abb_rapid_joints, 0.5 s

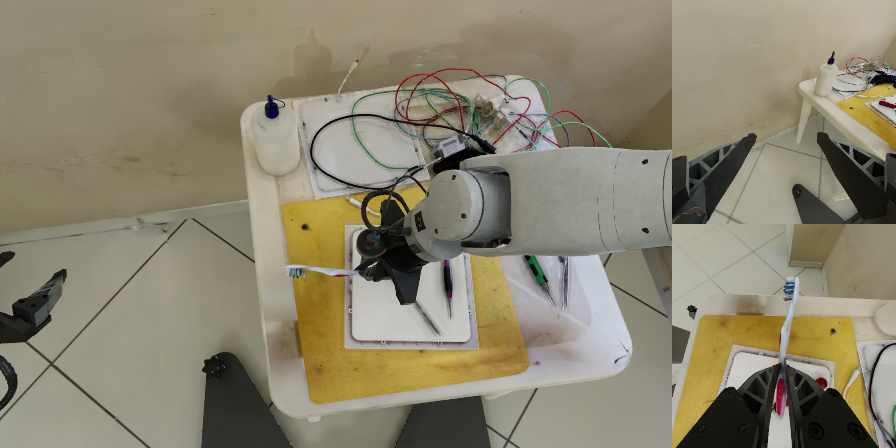R joints 14 -56 -50 -104 61 13 20, 367 -30 99, 3 46 -89, 99 8 7, 9. L joints 104 -73 -141 -113 16 36 -81, 364 410 208, 77 -28 -58, -37 -93 -3, 82. Camera 120 25 846, 40 -3 -92, -6 -100 0
T_ROB_R: MoveAbsJ [14.0,-56.3,-49.9,-103.7,61.3,13.3,19.8], vmax, fine, tool0;
T_ROB_R: g_MoveTo 9.2;
T_ROB_L: MoveAbsJ [103.7,-73.4,-141.4,-113.1,16.2,36.1,-81.4], vmax, fine, tool0;
T_ROB_L: g_MoveTo 82.2;

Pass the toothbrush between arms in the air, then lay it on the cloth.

T_ROB_R: MoveAbsJ [13.8,-69.7,-50.2,-101.7,47.8,9.3,33.3], vmax, fine, tool0;
T_ROB_R: g_MoveTo 0.0;
